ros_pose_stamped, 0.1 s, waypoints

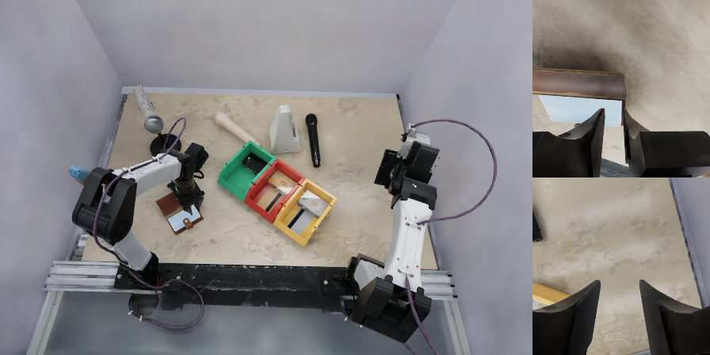R 268 -394 187, 71 -19 -68, -26 -97 0, 49. L 223 207 18, 1 15 -99, 59 -80 -11, 19. Camera -164 -41 950, 48 1 -88, 2 -100 1
right_pose: {position: {x: 0.2677, y: -0.3943, z: 0.1871}, orientation: {x: 0.908, y: -0.122, z: 0.397, w: 0.051}}
right_gripper: {position: 0.0489}
left_pose: {position: {x: 0.2230, y: 0.2069, z: 0.0183}, orientation: {x: -0.947, y: -0.312, z: -0.027, w: 0.069}}
left_gripper: {position: 0.0188}

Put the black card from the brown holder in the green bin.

right_pose: {position: {x: 0.2677, y: -0.3943, z: 0.1869}, orientation: {x: 0.908, y: -0.121, z: 0.398, w: 0.047}}
right_gripper: {position: 0.0479}
left_pose: {position: {x: 0.2085, y: 0.2286, z: 0.0163}, orientation: {x: -0.945, y: -0.315, z: -0.029, w: 0.077}}
left_gripper: {position: 0.0191}
